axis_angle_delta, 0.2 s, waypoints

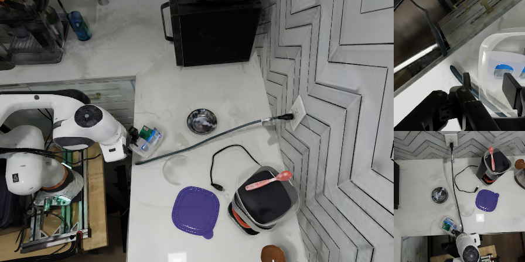R 347 0 94, 11 12 -99, 69 71 16, 40. Camera 528 -435 1006, 8 45 -89, 98 -21 -1

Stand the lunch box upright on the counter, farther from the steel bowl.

position: 0.9 0.4 -3.8; rotation: -0.15 -0.75 0.64 1.3; gripper: 3.6
